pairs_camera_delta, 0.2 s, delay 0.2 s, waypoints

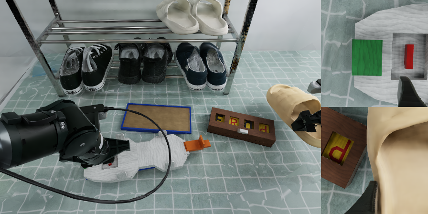R 419 48 552, -6 35 93, 99 -11 10, 83. L -141 123 484, -4 43 90, 98 -14 11, 22. Camera 527, 0 -69 -72

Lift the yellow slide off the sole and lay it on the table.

R: position x=+18 y=-15 z=+25 rotation rx=+2.1 ry=+6.5 rz=+5.3 grip=-24 | L: position x=+1 y=+1 z=+2 rotation rx=-0.1 ry=-0.1 rz=+0.2 grip=-1
